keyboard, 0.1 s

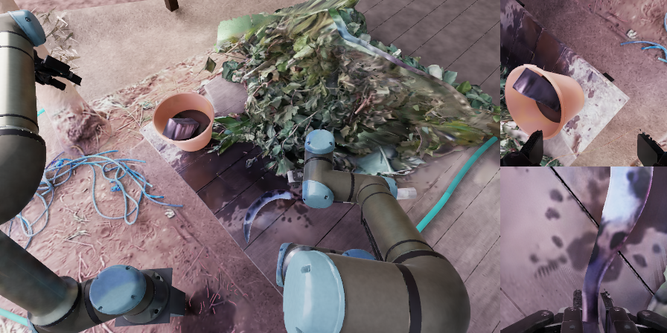R 207 973 390, 11 99 -11, -6 11 99, 19. L -544 684 645, 53 85 8, -84 50 22, 87. Camera 1031, -1 88 47, 100 1 0

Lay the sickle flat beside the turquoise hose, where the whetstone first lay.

R> a6 r3 s2 x19
